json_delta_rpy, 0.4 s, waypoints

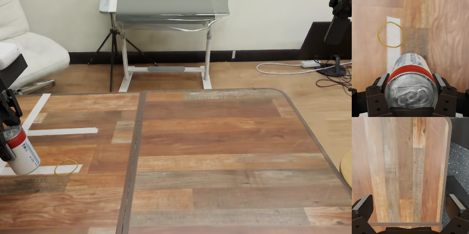R 338 -214 310, 1 15 -99, -100 0 -1, 85. L 418 335 103, -1 -17 -98, -100 -4 1, 50. Camera -35 18 465, 83 0 -56, -1 -100 -2

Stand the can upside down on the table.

{"right": {"position": {"x": 45.4, "y": 126.1, "z": -30.5}, "rotation": {"roll": 30.1, "pitch": -1.5, "yaw": 2.7}}, "left": {"position": {"x": -5.2, "y": -57.0, "z": 90.7}, "rotation": {"roll": -28.8, "pitch": 2.5, "yaw": 3.6}, "grip": 0.12}}
